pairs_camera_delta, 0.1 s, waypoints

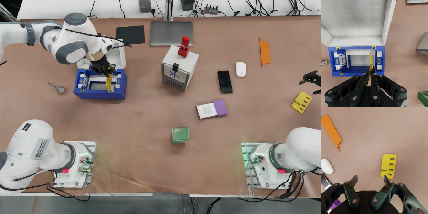R 797 -100 868, -13 26 96, 80 60 -6, 85. L -287 -171 857, -2 35 94, 100 2 2, 6. Camera 933, -2 -31 -95

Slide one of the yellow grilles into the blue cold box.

R: position x=+37 y=+8 z=+9 rotation rx=-2.3 ry=+1.4 rz=+0.4 | L: position x=+8 y=-14 z=+4 rotation rx=+2.2 ry=+1.2 rz=+0.4 grip=-6
